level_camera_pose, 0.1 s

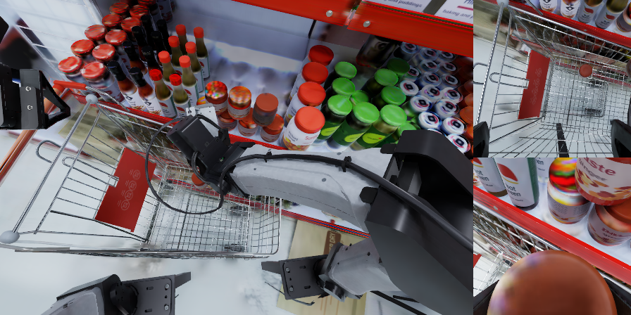R -60 472 291, -20 64 74, 96 -1 27, 64. L -282 242 189, -4 87 49, 100 1 7, 87. Camera 562, 5 89 45, 100 -5 0
R485618323480564574596499527064 L430561297496587549600501507087

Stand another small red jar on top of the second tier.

R490598325491560580599501510040
